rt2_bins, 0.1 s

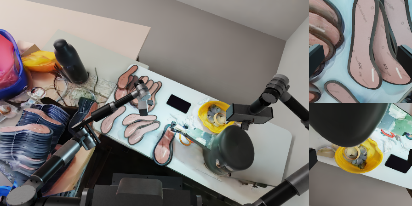R 391 -395 426, 1 0 -100, 4 100 0, 82. L 540 37 143, -4 -8 -100, -99 -13 5, 64. Camera 67 -25 1356, 39 1 -92, 6 -100 2

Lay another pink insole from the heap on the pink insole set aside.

0 128 128 128 128 128 128 0 127 135 110 134 143 125 55
